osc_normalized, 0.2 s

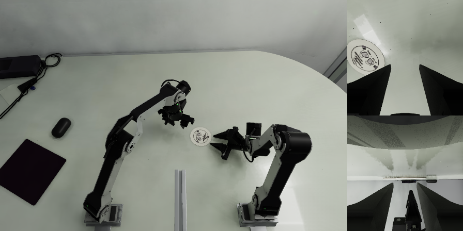R 310 -168 20, 39 77 -50, -89 46 2, 40. L 368 -5 59, -2 -15 -99, 42 89 -15, 48. Camera -106 8 897, 53 1 -85, -1 -100 -1

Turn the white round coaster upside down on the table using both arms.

[0.000, 0.000, 0.000, 0.000, 0.000, 0.000, 0.08, -0.008, -0.247, -0.049, -0.016, 0.022, -0.012, -0.04]
